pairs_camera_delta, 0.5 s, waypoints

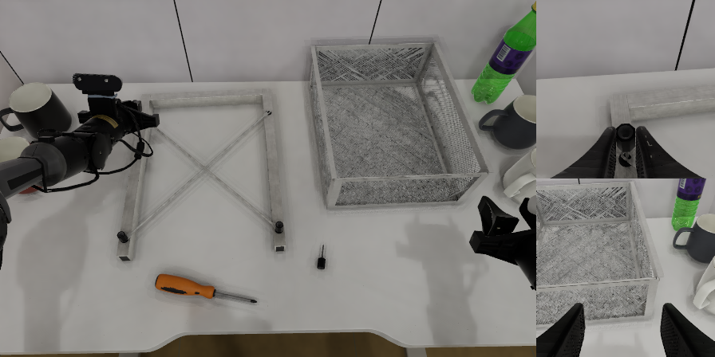R 323 39 506, 5 -56 83, 100 5 -2, 48. L -272 -145 758, 6 -47 88, 100 6 -3, 12. Camera 643, 0 -54 -84

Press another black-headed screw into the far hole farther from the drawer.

R: position x=-1 y=-1 z=-1 rotation rx=-0.1 ry=-0.2 rz=-0.2 grip=+1 | L: position x=+0 y=+3 z=+4 rotation rx=-0.9 ry=+0.3 rz=-0.2 grip=-12
